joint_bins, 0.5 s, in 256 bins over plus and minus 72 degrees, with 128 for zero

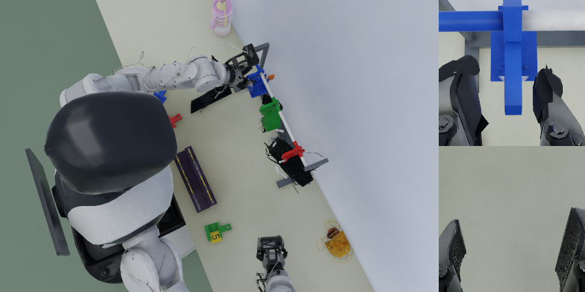R joints 50 -16 -88 -92 -46 -38 -27, 349 -342 136, 26 72 -64, 94 -34 0, 69. L joints 60 -63 -71 -117 70 27 -80, 521 228 284, 75 -1 -66, -2 -100 -1, 35. Camera 193 -221 1330, 11 23 -97, 92 -40 1

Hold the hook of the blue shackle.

128 128 128 128 128 128 128 148 128 128 128 128 128 128 128 0
